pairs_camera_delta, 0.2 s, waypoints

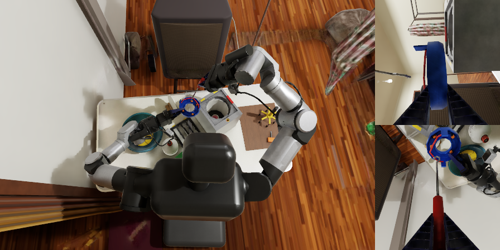R 58 -181 970, -48 8 88, -37 88 -28, 16. L -25 -80 1209, 92 -38 12, 1 30 95, 24. Camera 1403, -1 -31 -95

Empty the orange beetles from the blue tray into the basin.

R: position x=-1 y=-2 z=-7 rotation rx=+0.3 ry=-0.4 rz=+0.1 grip=-16 | L: position x=-26 y=+12 z=+9 rotation rx=-4.5 ry=+0.3 rz=-3.2 grip=-24
